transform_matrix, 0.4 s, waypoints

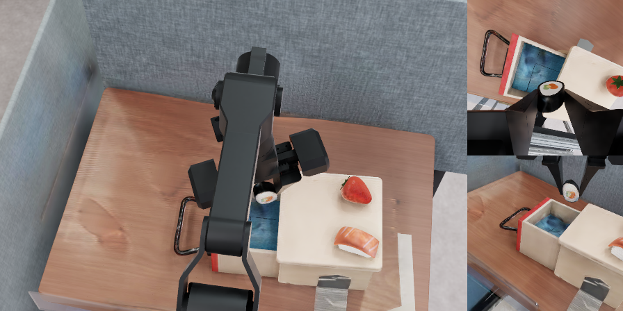R 322 -14 161, 4 -14 -99, 42 -90 14, 28. Camera -189 -60 1107, 51 9 -86, 17 -98 0
matrix: 0.906 0.422 0.039 0.322 0.423 -0.895 -0.138 -0.014 -0.023 0.142 -0.990 0.161; gripper: 0.028

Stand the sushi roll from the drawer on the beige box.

matrix: 0.914 0.169 0.369 0.332 0.226 -0.967 -0.118 -0.036 0.337 0.191 -0.922 0.147; gripper: 0.022
